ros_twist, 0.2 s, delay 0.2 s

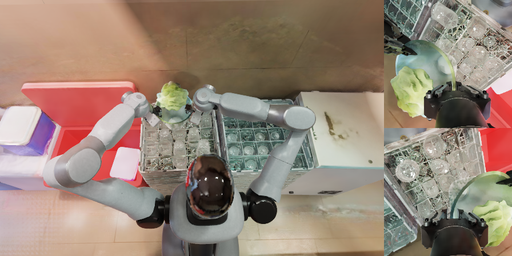R 493 46 962, 35 22 -91, 31 89 34, 27. L 473 202 967, 35 -19 -92, -59 71 -38, 10. Camera -115 50 1942, 47 -1 -88, -4 -100 -1

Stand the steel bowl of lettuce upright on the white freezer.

right_twist: {linear: {x: 0.002, y: -0.004, z: 0.003}, angular: {x: -0.01, y: 0.01, z: -0.03}}
right_gripper: {position: 0.000}
left_twist: {linear: {x: 0.002, y: 0.001, z: 0.003}, angular: {x: 0.00, y: 0.00, z: 0.00}}
left_gripper: {position: 0.000}
